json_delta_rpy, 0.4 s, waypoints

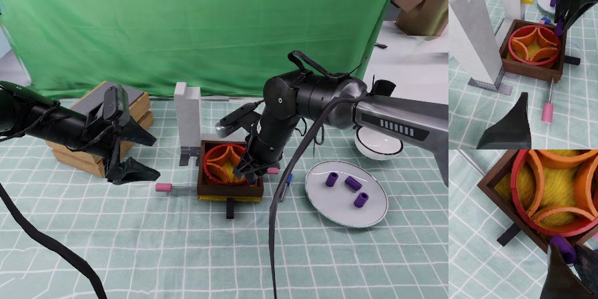R 358 -43 84, 12 12 -99, 70 -71 0, 20. L 350 161 133, 19 -75 -64, -97 -24 0, 83. Camera 12 29 517, 69 -2 -73, 1 -100 3

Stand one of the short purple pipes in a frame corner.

{"right": {"position": {"x": -6.6, "y": -7.9, "z": 2.3}, "rotation": {"roll": 7.8, "pitch": -7.9, "yaw": -0.8}, "grip": 0.00}, "left": {"position": {"x": -0.1, "y": 0.1, "z": -0.1}, "grip": 0.83}}
